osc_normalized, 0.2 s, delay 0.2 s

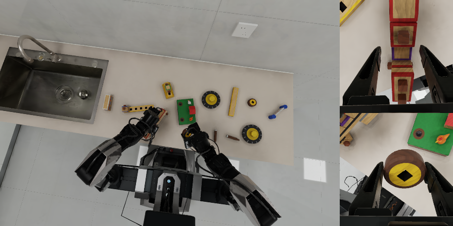R 290 -62 156, 46 45 -76, 51 -84 -18, 51. L 322 136 114, 32 -15 -94, -43 -90 -1, 47. Camera 239 20 950, 18 3 -98, 13 -99 -1

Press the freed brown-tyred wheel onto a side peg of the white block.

[-0.001, -0.001, -0.002, 0.000, 0.000, 0.000, 0.80, 0.035, -0.028, -0.089, -0.015, -0.012, -0.010, -0.07]
